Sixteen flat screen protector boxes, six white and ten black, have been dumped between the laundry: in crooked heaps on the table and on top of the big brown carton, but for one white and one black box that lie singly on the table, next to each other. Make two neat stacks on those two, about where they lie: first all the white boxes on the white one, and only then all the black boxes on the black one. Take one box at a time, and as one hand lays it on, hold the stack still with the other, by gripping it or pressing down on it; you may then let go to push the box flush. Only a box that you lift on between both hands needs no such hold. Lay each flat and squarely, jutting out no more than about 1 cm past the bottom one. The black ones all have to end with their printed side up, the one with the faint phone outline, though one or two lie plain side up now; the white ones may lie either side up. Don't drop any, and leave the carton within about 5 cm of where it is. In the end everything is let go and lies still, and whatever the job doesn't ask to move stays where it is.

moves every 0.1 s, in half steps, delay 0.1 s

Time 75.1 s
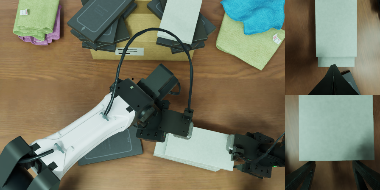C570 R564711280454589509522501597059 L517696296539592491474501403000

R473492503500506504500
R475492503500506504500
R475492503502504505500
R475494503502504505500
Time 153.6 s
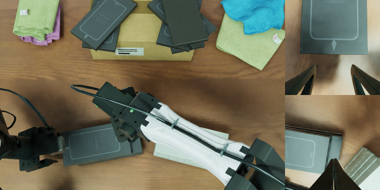C570 R492700300489598518593504537000 L438714287546588507518499402059

hold
hold
hold
L508500501501496498500
L516500502499494497500
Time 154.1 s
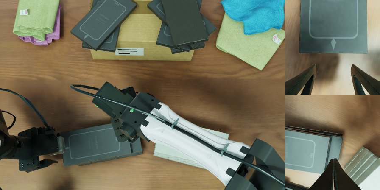C570 R492700300489598518593504537000 L437714287545589507517499402059

L521500502497492497500
L523498502496490494500
L529498507496488494500
L537498510496488494500
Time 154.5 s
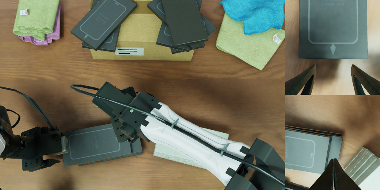C570 R492700300489598518593504537000 L440714288544589507517500401059

L535496509496488494500
L532496506496490494500
L528496505496492494500
L526496504496494494500
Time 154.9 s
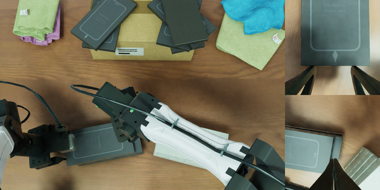C570 R492700300489598518593504537000 L444714289544590508517500401059

L523498502498494495500
L523496502498494495500
L523496502498496495500
L520496503498496495500
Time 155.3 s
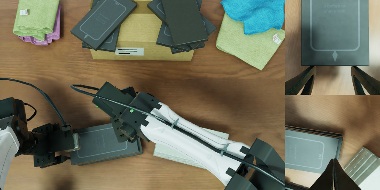C570 R492700300489598518593504537000 L447714289543590507516500401059

L516498504498494493500
L510498502498494493500
L509498499498494495500
L509498499498494495500
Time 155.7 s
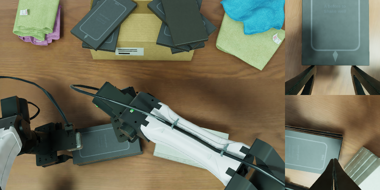C570 R492700300489598518593504537000 L448714290543590507516500401059

L509498499498494495500
L506498500498496495500
L504498500
hold
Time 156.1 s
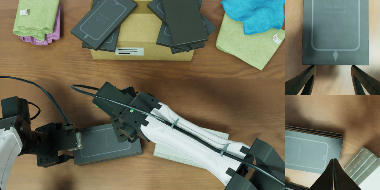C570 R492700300489598518593504537000 L449714290545589507518499402059

hold
hold
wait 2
R532500512494506500500 L481492504500498500500
R563502526492510499500 L466482506501496503500
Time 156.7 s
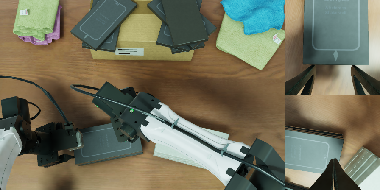C570 R493700300489598518593504537000 L449713290545589508518499402059

R594490551490516503500 L460464510507500505500
R608480565491518507500 L459448518514506508500
R616474566491518512500 L491436539527512513500
R620472561493516512500 L523426563541518516500
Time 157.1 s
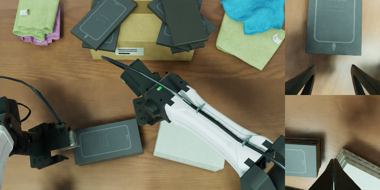C570 R509697311491598517597505524000 L446709289546588508521498402059

R626472546492514514500 L563432569549520519493
R627472538494514515500 L587442570549516517493
R629472526498514516500 L601456571549508517490
R630470518500514517500 L604472570547500516493
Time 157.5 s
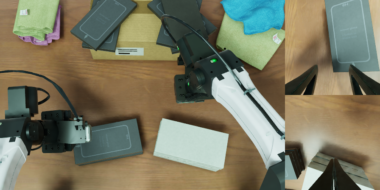C570 R534692320489598517599510509000 L459697300543586528502530405051

R632470504500514517500 L603490568547492518491
R631472495502514518500 L598500568547484518494
R625472486506514517500 L592496572551476518492
R624470479508514518500 L587496574555470519494
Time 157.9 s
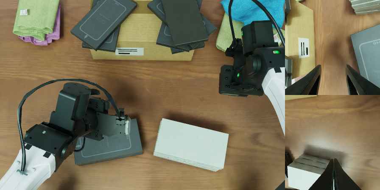C570 R560686321486597520599516493000 L483691312544573552493560421040

R603474473509510516500 L591476580562464517491
R584478472509508514500 L595460586567460515494
R539486487508500512500 L595458586570456514492
R510494497507494509500 L595452588573454511494
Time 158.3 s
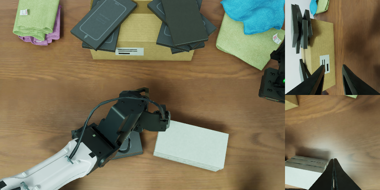C570 R579681317484595526596521482000 L507689321540553575495583445029

R490500503503492508500 L588460577570452512500
R490502503501494509500 L584466571567450515500
R491502501502496507500 L575466567559450514500
R492502503502498507500 L563470565551452513500
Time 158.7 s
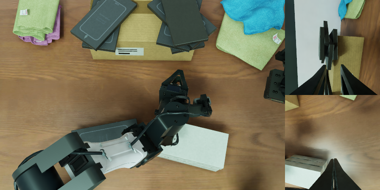C570 R580681316483595527596522485000 L529684332528519594505598479025

R495502502 L524480571534460513500
R496504499 L494492577518466514500
R498504499 L480494567508476512500
R500504500 L477490566506480507500
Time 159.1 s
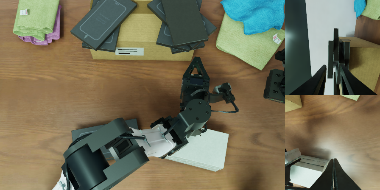C570 R579680317480594528596524486000 L538682341516502599503600497025

R500504500 L481492544505484504500
R500504500 L485498527503488503500
R500504500 L487502516501490503500
R500504500 L488500515501490503500
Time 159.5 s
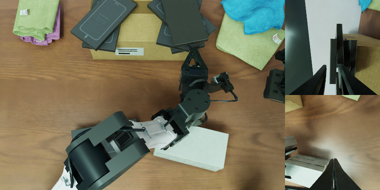C570 R579680317480594528596525486000 L537681346512501599502600499025

R500504500 L488498515501490503500
R500504500 L488498515501490503500
R500504500 L489500513501490503500
R500504500 L489502511501492503500
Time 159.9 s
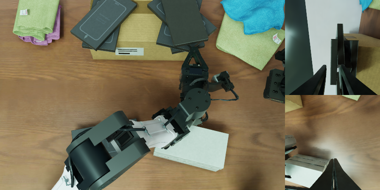C570 R579680317480594528596525486000 L536681347511500599501600499025

L493502506
L497500503
hold
hold
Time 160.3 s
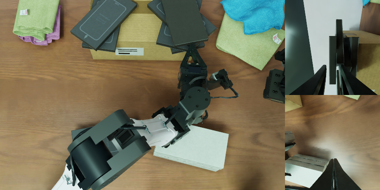C570 R579681317480594527596525486000 L535681348508500600500600500025

hold
hold
L498498499
L496498500501498498500
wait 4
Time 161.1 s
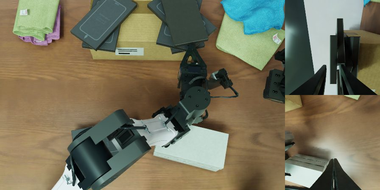C570 R579681317480594527596525486000 L535681348507500600500600500025

L484500513500494500500
L474500522500492500500
L468500526500492500500
L472500523500492500500
L481500516
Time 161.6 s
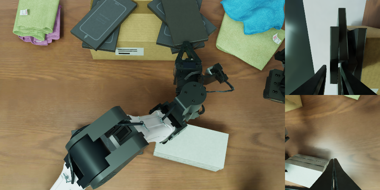C570 R579681317480594527596525486000 L531681352502500600500600500025

L487502512500496500500
L487500510
L493502508
L491500507500498500500
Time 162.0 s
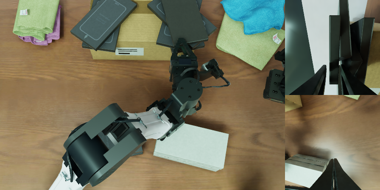C570 R579681317480594527596525486000 L528681354500500600500600500025

L491500507
L490500509500498500500
L493500506
hold
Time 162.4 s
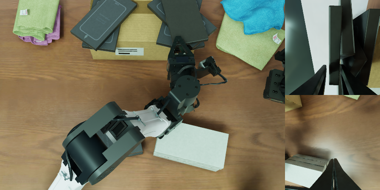C570 R579681317480594527596525486000 L526681355498500600501600500025

hold
hold
L503500499500500500475
L503500499500500500475
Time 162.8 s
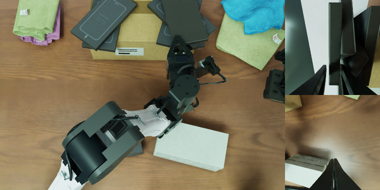C570 R579681317480594527596525486000 L526681356498500600501600500019

L503500499500500500487
L503500499500500500487
L503500499500500500488
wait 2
L501480498501500496490
L499460497504500495490
L498450499504500495490
L499442497506500496490
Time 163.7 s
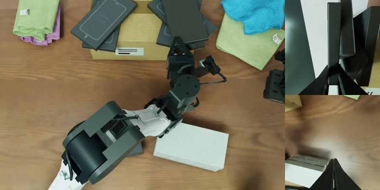C570 R579681317480594527596525486000 L526681356498500600500600500013

L496424494507500494490
L493408491508500490490
L469408475494496476490
L449418459482492463490
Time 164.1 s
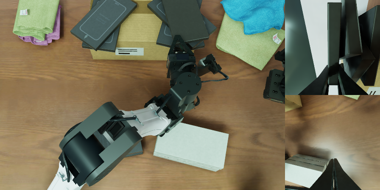C570 R579681317480594527596525486000 L525679356497503600497600497013

R469512509498490499500 L417412442474488439490
R437524519496480499500 L397410434471484420490
R401526524496468499500 L384410427471484407490
R382520527500464500500 L383412427474484400490
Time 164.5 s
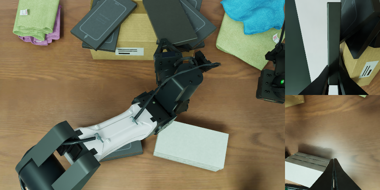C570 R571684318477595522597524494000 L511668346493527596515595474013

R370514520503462499500 L379424425472490399490
R364514514504462500500 L386436424469498402490
R361514500504464501500 L389448421468506404490
R362516492502464501500 L397456417468512406490
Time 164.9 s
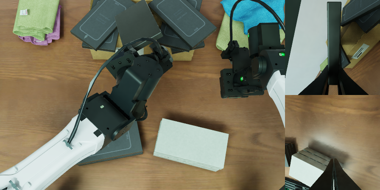C570 R550686320473595518596524516000 L490656336499543590550579464013

R363518477502464501500 L404474411466516412490
R363518471502464501500 L411488408464520415490
R368518460502464501500 L422514403460520420490
R371518452502466501500 L432534399457520423490
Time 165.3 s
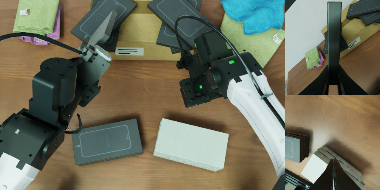C570 R523690315469594510588525541000 L461650323518555582580541455013

R375518441502466501500 L450558397450518418490
R378518433502466501500 L462568399447514415490
R393522433500470500500 L479570404449506405490
R407526436500472500500 L489562412455500399490
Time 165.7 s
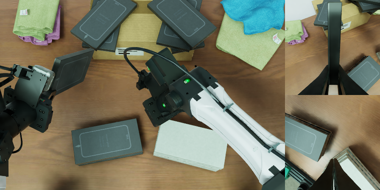C570 R505692305467594504578525557000 L445662310533568565590498457013

R440530455502482501500 L498550426464490394490
R461532472502490501500 L502538441475482394490
R483538489 L508538447479476400490
R491546496 L506544451481474405490
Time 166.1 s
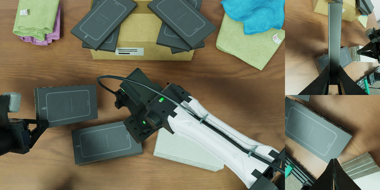C570 R495697297466594500571525565000 L440676295560562550577438484013

R496546499 L522558444481484422490
R496542499 L534570434483496438490
R494532500 L548562433491510458490
R494524500 L551554434494518472490
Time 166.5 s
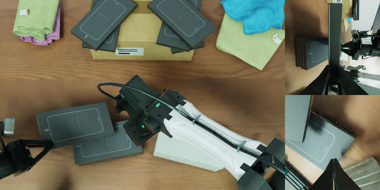C570 R495706297467594500572525565000 L443690283581538545538408509013

R494518500 L541528456501514487490
R494516500 L525512473504508495490
R494516500 L515500489505502498490
R494516500 L513498494504498495490
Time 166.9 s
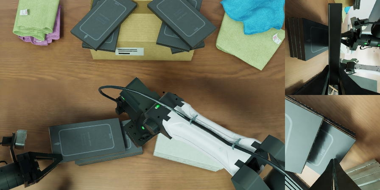C570 R495708297467594500572525565000 L446694278585535539535407508013

R494514500 L512496496502498494490
R494512500 L514496497502496494490
R494510500 L511496498502496494490
R494512500 L506494500501496496490
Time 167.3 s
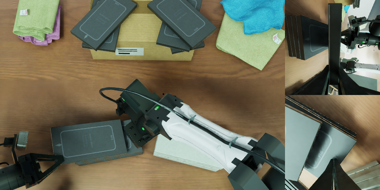C570 R495710297467594500572525565000 L448694277586534538534406507013

R494510500 L500494504
R494510498 L500496504
R494510498 L501496503
R494510498 L500498500
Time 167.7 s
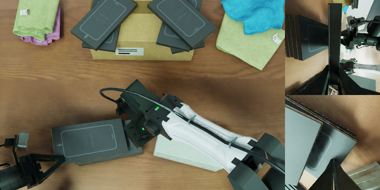C570 R495710297466594501572525565000 L448693277586533540533406507013

R494510498
R494510498
R496508499
R496508499
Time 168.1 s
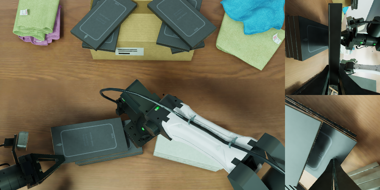C570 R494710297466594501572525565000 L448693278585533540533406507013

R496508499
R497508497 L506504507500502500490
R497508497 L512508513499506502490
R497508497 L511514515499506502490
R497508497 L508514512496504499490
R497508497 L505514510494502498490
R497508497 L506516511493504495490
